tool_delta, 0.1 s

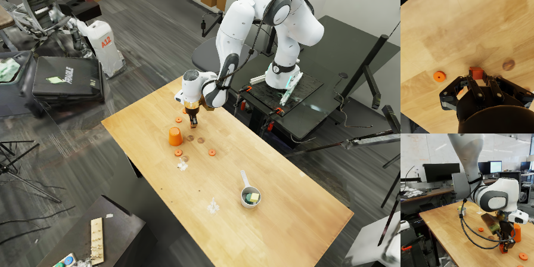R -38 1019 798, 0 100 0, 23 0 -97, 35. Camera 1042, 0 81 58, 100 0 0

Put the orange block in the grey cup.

R501500496500500500465
